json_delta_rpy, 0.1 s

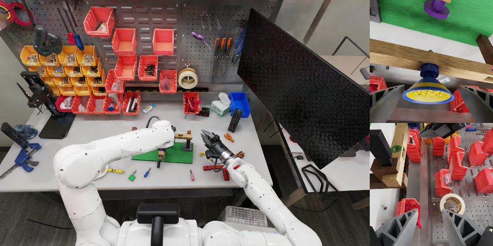R 511 -186 221, 78 62 0, 2 -3 100, 31. L 535 48 208, 63 14 -77, -23 97 -1, 68. Camera -81 -61 1046, 62 -2 -78, 0 -100 3

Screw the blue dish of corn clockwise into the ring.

{"left": {"position": {"x": 0.0, "y": -0.1, "z": 0.0}, "rotation": {"roll": 0.0, "pitch": -0.1, "yaw": 4.2}, "grip": 0.85}}
